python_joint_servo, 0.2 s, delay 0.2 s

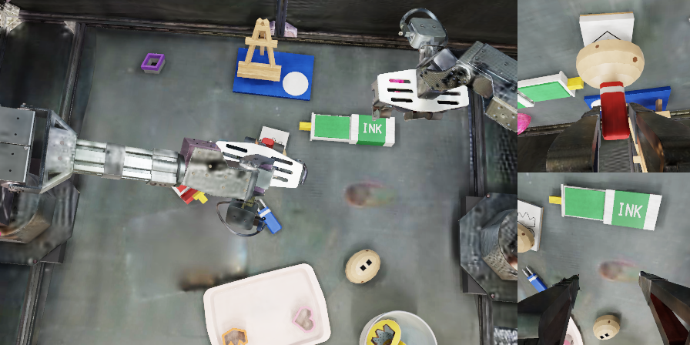R joints -39 -13 25 7 66 43, 186 -198 193, 5 22 -97, 10 -97 -21, 51. L joints 4 21 6 35 59 87, 139 11 105, 49 -12 -86, 20 98 -2, 22. Camera -149 16 1015, 25 1 -97, 7 -100 1
right.servo_j([-0.683, -0.228, 0.429, 0.119, 1.148, 0.756])
right.gripper.move(0.051)
left.servo_j([0.073, 0.360, 0.102, 0.614, 1.026, 1.513])
left.gripper.move(0.022)

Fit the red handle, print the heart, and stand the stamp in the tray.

right.gripper.move(0.052)
left.servo_j([0.072, 0.375, 0.122, 0.617, 0.996, 1.495])
left.gripper.move(0.000)
